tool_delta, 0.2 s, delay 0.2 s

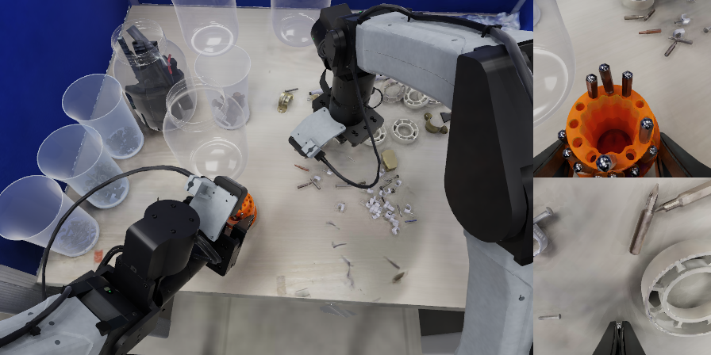R 125 550 349, 8 100 6, -61 0 79, 4. L -64 521 196, 44 57 69, 84 0 -54, 53. Camera 564, -2 90 44, 100 2 0

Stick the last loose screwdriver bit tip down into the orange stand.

R501495503502501500512 L500500500500500500489
